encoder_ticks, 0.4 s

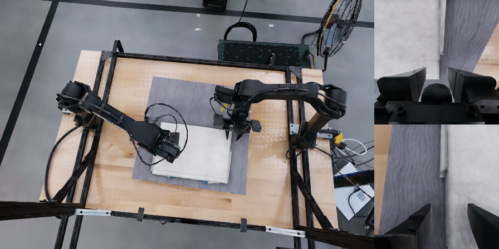R joints -11 101 70 -62 -36 -101, -35 -147 115, -58 7 -81, 5 100 5, 33. L joints -20 106 81 -72 -23 -110, -54 146 117, 41 -4 -91, 4 100 -2, 33. Camera -305 20 1022, 32 2 -95, 9 -100 1
1918,3199,2845,1339,1639,897,33,1818,3253,2970,1227,1787,796,33

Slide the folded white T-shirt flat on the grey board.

1929,3197,2828,1364,1639,913,33,1824,3255,2954,1246,1786,803,33
